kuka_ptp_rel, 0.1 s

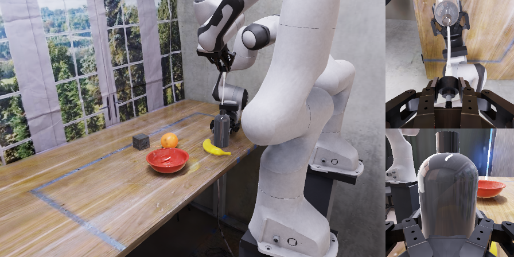R joints -5 50 -18 -111 62 72 146, 417 -195 70, -26 96 -6, 97 26 0, 65. L joints -19 -5 -22 -126 -43 141 -150, 419 -199 356, 6 -59 -81, 100 6 3, 28. Camera -187 913 569, 53 -77 -36, -82 -57 0

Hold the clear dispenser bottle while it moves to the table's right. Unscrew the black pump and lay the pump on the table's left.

R: PTP_REL {A1 0.05, A2 0.01, A3 -0.06, A4 0.00, A5 0.01, A6 -0.03, A7 -0.02}
R: GRIP(25.1)
L: PTP_REL {A1 -0.05, A2 -0.11, A3 -0.07, A4 -0.18, A5 0.07, A6 0.45, A7 -0.15}
L: GRIP(0.0)
